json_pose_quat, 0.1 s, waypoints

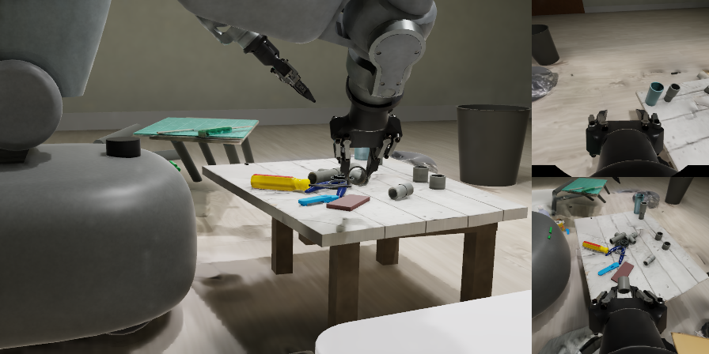R 410 -312 283, 17 67 -72, 97 -23 2, 28. L 546 303 346, 69 -12 -71, -17 -99 0, 65. Camera 46 -1171 459, 25 95 -19, 97 -26 0
{"right": {"position": [0.410, -0.312, 0.283], "rotation": [0.224, -0.723, -0.580, -0.301], "gripper": 0.028}, "left": {"position": [0.546, 0.303, 0.346], "rotation": [0.033, 0.921, -0.079, 0.380], "gripper": 0.065}}

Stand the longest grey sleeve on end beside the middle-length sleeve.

{"right": {"position": [0.468, -0.241, 0.298], "rotation": [0.045, -0.609, -0.744, -0.271], "gripper": 0.021}, "left": {"position": [0.545, 0.303, 0.347], "gripper": 0.066}}
